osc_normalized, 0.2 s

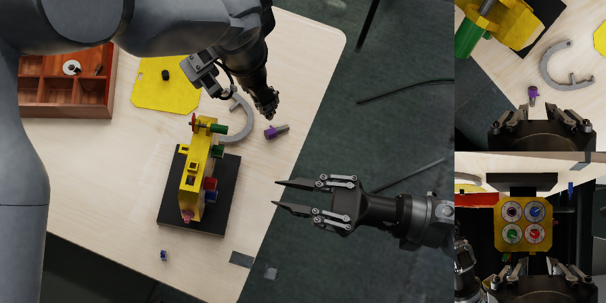R 406 75 161, -22 98 1, -98 -22 -1, 31. L 565 158 81, 8 -22 -97, 59 80 -13, 28. Camera 108 33 1015, 35 15 -92, 40 -92 0

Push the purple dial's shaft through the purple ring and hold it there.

[0.000, 0.000, 0.000, 0.000, 0.000, 0.000, 0.29, 0.006, -0.028, -0.028, 0.053, -0.017, -0.030, 0.35]
